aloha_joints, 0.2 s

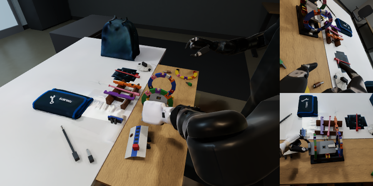R joints 5 -62 20 -32 -1 5 -29, 361 -260 180, 58 67 -45, 71 -16 68, 41, tips 9 87 177, 9 148 190, -6 89 119, -24 94 123, -44 99 121. L joints -77 56 -113 -26 -63 8 55, 429 122 98, 7 -77 -63, 99 10 -1, 30, tips -13 100 176, -12 153 179, 3 103 116, 23 104 115, 41 111 118. Camera 312 608 570, 28 -72 -63, -93 -36 0
[-1.341, 0.976, -1.976, -0.450, -1.104, 0.147, 0.964, 0.34, -0.013, 0.100, 0.176, -0.012, 0.153, 0.179, 0.003, 0.103, 0.116, 0.023, 0.104, 0.115, 0.041, 0.111, 0.118, 0.083, -1.078, 0.351, -0.555, -0.009, 0.095, -0.502, 0.50, 0.009, 0.087, 0.177, 0.009, 0.148, 0.190, -0.006, 0.089, 0.119, -0.024, 0.094, 0.123, -0.044, 0.099, 0.121]

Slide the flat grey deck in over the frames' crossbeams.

[-1.345, 0.951, -1.967, -0.453, -1.116, 0.157, 0.984, 0.00, -0.014, 0.100, 0.176, -0.012, 0.153, 0.179, 0.003, 0.103, 0.116, 0.023, 0.104, 0.115, 0.041, 0.111, 0.118, 0.083, -1.078, 0.351, -0.555, -0.009, 0.095, -0.502, 0.54, 0.009, 0.087, 0.177, 0.009, 0.147, 0.190, -0.006, 0.089, 0.119, -0.024, 0.094, 0.123, -0.044, 0.099, 0.121]
